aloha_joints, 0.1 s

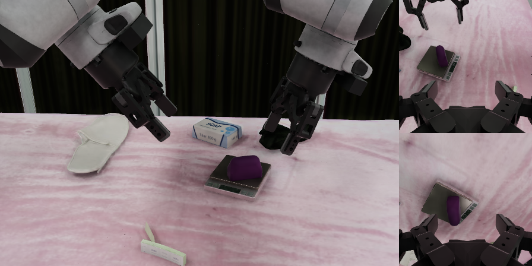R joints 6 27 1 -111 29 129 15, 586 -108 112, -12 36 -92, -95 -30 1, 85. L joints -15 10 9 -132 -60 131 80, 513 79 167, 3 -64 -77, -100 -6 0, 85. Camera -133 -56 485, 88 11 -46, 13 -99 0
[-0.260, 0.176, 0.151, -2.300, -1.042, 2.287, 1.403, 1.00, 0.109, 0.467, 0.016, -1.934, 0.498, 2.258, 0.261, 1.00]

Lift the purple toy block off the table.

[-0.260, 0.176, 0.151, -2.300, -1.040, 2.287, 1.403, 1.00, 0.102, 0.530, 0.024, -1.867, 0.504, 2.239, 0.250, 1.00]
